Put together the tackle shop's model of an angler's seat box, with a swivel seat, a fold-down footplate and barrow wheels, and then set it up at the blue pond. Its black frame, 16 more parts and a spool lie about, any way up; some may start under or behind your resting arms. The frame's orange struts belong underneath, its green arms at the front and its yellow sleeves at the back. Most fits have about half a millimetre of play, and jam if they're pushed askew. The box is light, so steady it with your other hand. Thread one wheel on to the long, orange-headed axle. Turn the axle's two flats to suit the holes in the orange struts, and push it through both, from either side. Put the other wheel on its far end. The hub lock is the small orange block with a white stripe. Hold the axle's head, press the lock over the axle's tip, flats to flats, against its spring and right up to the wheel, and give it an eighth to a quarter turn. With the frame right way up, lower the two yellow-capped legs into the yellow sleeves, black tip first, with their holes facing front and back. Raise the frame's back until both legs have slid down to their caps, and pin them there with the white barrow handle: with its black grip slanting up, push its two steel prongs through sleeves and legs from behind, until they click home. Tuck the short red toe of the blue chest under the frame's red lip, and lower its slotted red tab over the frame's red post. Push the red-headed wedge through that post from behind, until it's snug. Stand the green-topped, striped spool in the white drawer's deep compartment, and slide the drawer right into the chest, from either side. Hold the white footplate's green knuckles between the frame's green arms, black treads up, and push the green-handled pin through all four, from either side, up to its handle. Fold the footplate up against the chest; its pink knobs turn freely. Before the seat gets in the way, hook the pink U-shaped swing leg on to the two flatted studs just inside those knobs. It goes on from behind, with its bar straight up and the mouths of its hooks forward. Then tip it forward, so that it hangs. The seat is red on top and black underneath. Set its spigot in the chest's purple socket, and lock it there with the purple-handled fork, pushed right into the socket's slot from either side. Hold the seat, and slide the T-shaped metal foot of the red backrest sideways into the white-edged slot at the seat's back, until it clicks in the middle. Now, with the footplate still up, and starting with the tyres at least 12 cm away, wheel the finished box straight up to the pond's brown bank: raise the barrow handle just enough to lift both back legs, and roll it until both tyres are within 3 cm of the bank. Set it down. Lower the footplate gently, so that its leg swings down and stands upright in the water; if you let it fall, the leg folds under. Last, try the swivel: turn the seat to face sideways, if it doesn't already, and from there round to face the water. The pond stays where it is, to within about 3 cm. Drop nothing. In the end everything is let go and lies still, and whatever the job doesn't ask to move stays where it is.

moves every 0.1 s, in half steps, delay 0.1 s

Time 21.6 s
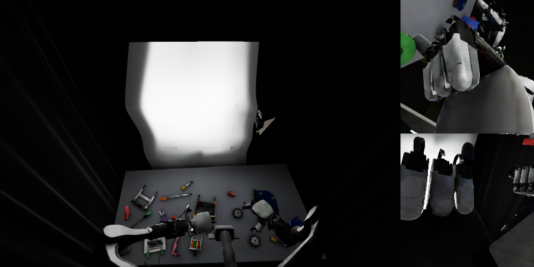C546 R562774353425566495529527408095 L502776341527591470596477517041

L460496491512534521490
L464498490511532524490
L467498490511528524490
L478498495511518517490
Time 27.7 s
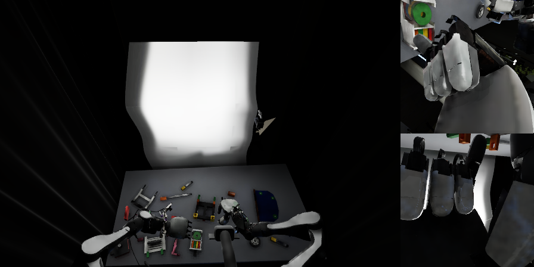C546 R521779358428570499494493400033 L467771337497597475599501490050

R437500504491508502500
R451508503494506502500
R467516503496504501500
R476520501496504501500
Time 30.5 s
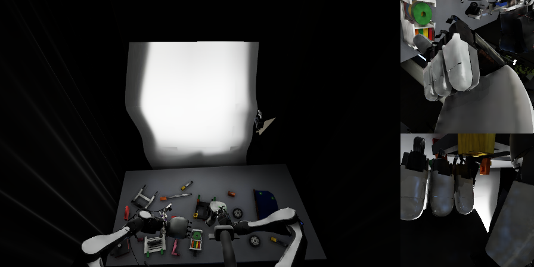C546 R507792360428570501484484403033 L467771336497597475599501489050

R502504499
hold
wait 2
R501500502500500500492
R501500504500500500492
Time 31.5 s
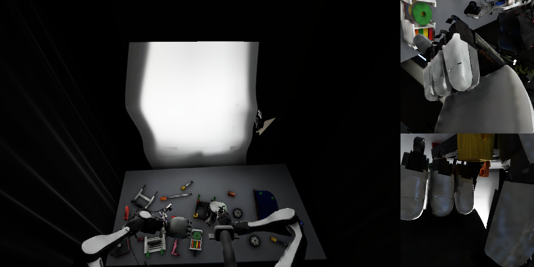C546 R507793360428569500485484403015 L467771336497597475599501489050

R500500500500500500489
R500500500500500500489
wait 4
R499472498501504507490
R500444497502506516490
R505444496504510528490
R505456493503512533490
R511472489500514533490
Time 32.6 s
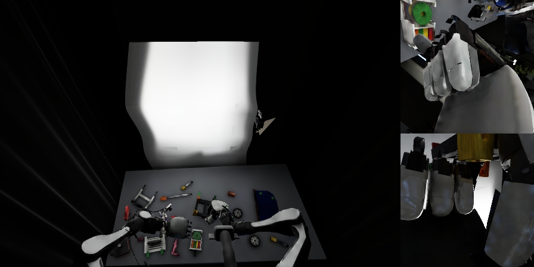C546 R506785360418558505481482403015 L467771336497597475599501489050

R515480483499514531490
R512480480499510531490
R511478479498510532490
R511480479496510534490
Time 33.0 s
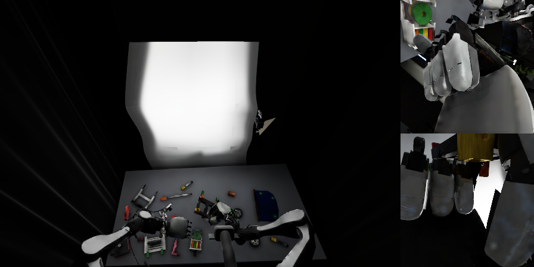C546 R507781357408536512478475406015 L467771336497597475599501489050

R511482479496508534490
R511484479495506532490
R511484479495506532490
R511482481493506533490
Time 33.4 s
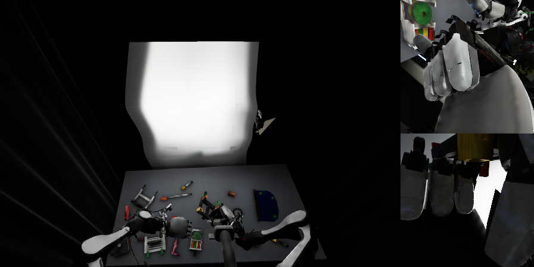C546 R508777353402512517480465408015 L467771336497597475599501489050

R509484483493506533490
R508484481493504533490
R507484479492504535490
R505486481490502533490
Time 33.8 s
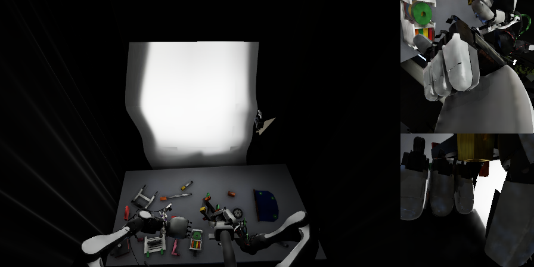C546 R509772349403488521487455412015 L467771336497597475599501489050

R505486481489502534490
R506486482489502534490
R505486481490500533490
R504486482489498534490
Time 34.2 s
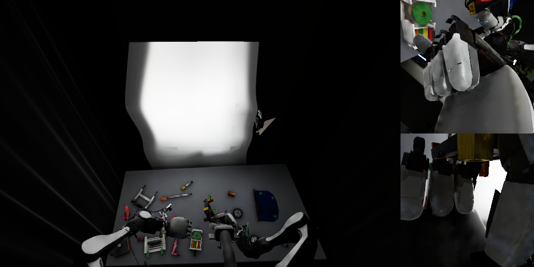C546 R510769345409466525498445416015 L467771336497597475599501489050

R502486480489498534490
R502488483488500530490 L518474504501506489496
R500490484488498530490 L535450508501512479500
R500490487492498522490 L533452510502512480500
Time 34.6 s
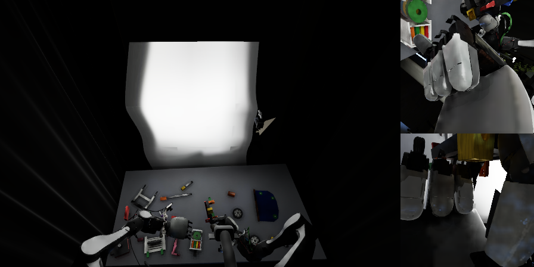C546 R511766342419448529512439422015 L469769336500597475599496486050

R500492487493498521490 L530454512504512479494
R502486486490498526490 L533448510501514476494
R501490489493498521490 L530454509501510479500
R500490487492498522490 L533452510501512479491
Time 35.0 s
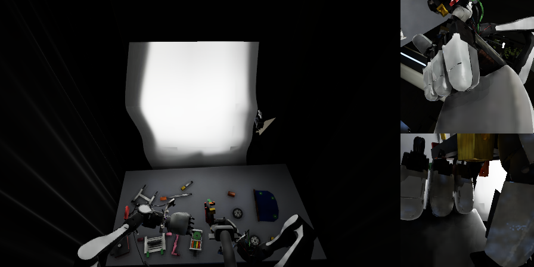C546 R512764340428438532523436427015 L476758338513596475596481478047

R501486489488498527490 L539448510501514476492
R499490488491498520490 L536456510502512480495
R497490487491496520490 L540460509501512479491
R500486487488496527490 L550458512501514476492
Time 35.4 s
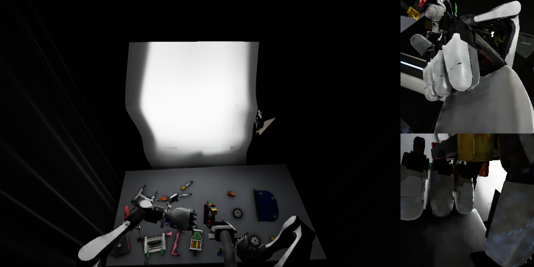C546 R512763338438431537533434432015 L482750339524594474590468471039

R501488489492496522490 L543466509501512479494
R500490487489496521490 L553476512501512479500
R500488487487496526490 L564482513501516476500
R499490488491496520490 L556486512499512480500
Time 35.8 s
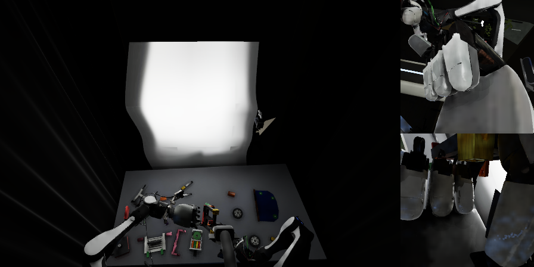C546 R513761337449425542546435439015 L491744341536589473582456463033

R499492488491496517490 L555496508499512480500
R500490490489496519490 L550502509501512482500
R500490490491496517490 L546506510499510486500
R500490490494496515490 L542506505500510487500
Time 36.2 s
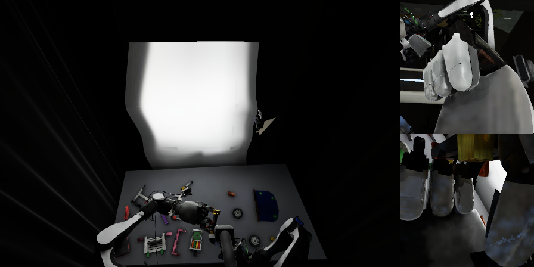C546 R513760335457423547555436446015 L501742343545584471573446457033

R501490492496498514490 L532510502498506491500
R501492494494498512490 L524512501
R501492494494498512490 L517512502
R499492493496498511490 L515510503500500497500
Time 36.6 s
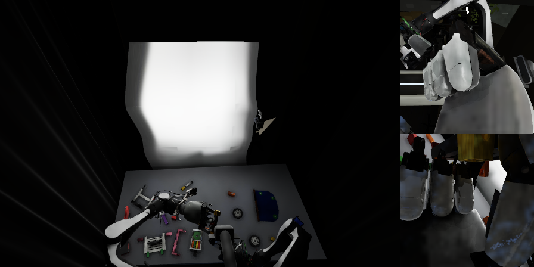C546 R513759334463422551561439450015 L506744343548582468568443454033

R499492493496498508490 L514510504
R499492493496498508490 L515510503
R501492494497498510490 L515510503
R501492494498498507490 L510506503
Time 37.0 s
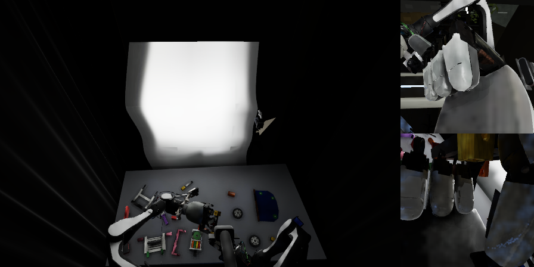C546 R513758334466422553565440453015 L509746344549581468567442454033

R499494496 L504504502
R500494497
R500496500
R500496500
R502496499
R499496498
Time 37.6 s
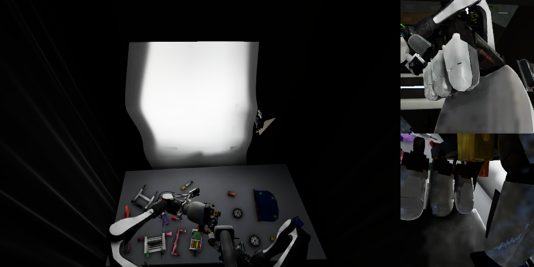C546 R513758333467422554566441454015 L510746344549581468567442454033

hold
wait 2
L507510502499502498500
L514520502
L513516500
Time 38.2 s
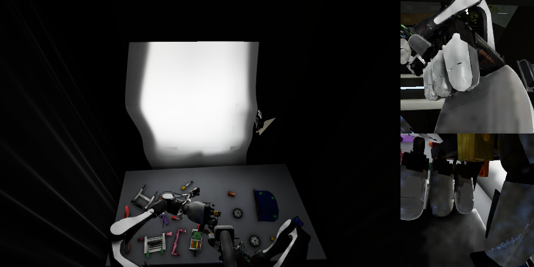C546 R513758333468422553566441454015 L510747345549581468567442454033

L513514497
L513512500
L513514500499500498500
L510510500
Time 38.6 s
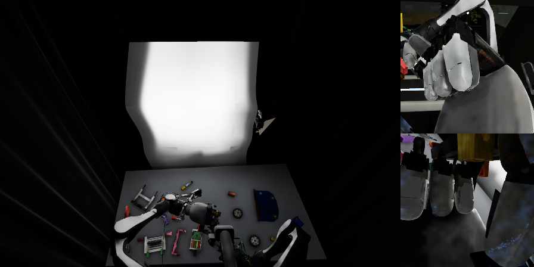C546 R513758333468422553566441454015 L512750345549581468567441454033

L509510498
L510510500
L512512499
L510508500
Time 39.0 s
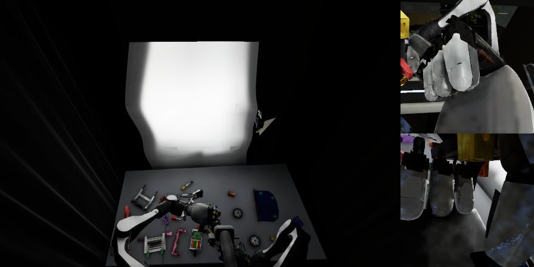C546 R513758333468422553566441454015 L515752345550580468566441454033

L504504499
hold
hold
hold
L500500500500500500469
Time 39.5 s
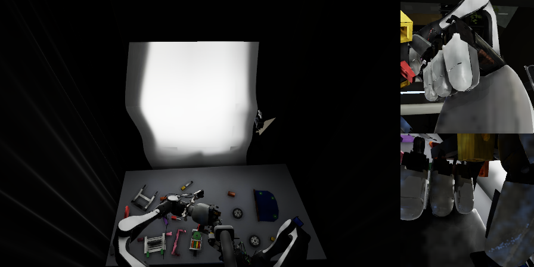C546 R513758333468422553566441454015 L515753345550580468566441454033

L500500500500500500469
L500500500500500500481
L500500500500500500488
L500500500500500500488
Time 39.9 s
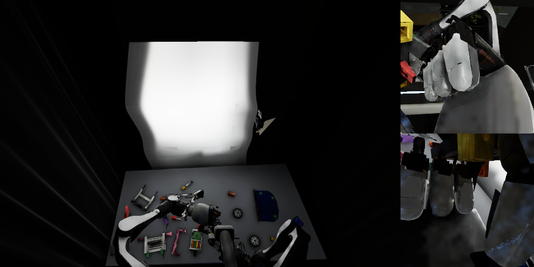C546 R513758333468422553566441454015 L515753345550580467566441454016

L500500500500500500488
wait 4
R500500500500500500517
R500500500500500500517
R500500500500500500513
R501502502500500500508
R502502499500500500506
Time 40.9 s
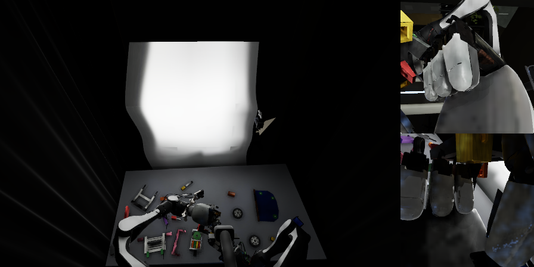C546 R513757333468421553567442454020 L515753345550580467566441454016

R500502500500500500505
R500502500500500500505
R500500500500500500505
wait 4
R514510504
R525518509
R529522510
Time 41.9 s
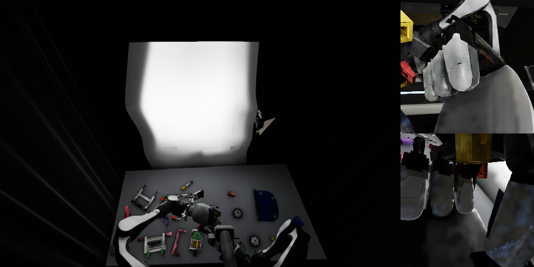C546 R514757333469421553568443454022 L516753345550580467566440455016

R526522510
R519518508
R516516508
R515514506
